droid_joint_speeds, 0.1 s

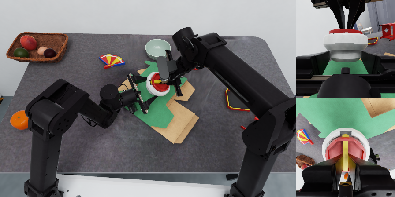R joints 25 113 108 -63 -20 -76, 390 -53 184, 15 47 -87, -94 -21 -27, 9. L joints -28 125 51 79 34 -162, 395 -28 140, 44 -90 6, -84 -43 -33, 72. Camera -18 5 717, 53 -1 -85, 2 -100 3

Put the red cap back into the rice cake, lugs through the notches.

[0.00, 0.03, 0.05, 0.03, 0.00, -0.20, 1.00, 0.00, 0.00, 0.00, 0.00, 0.00, 0.01, 0.65]
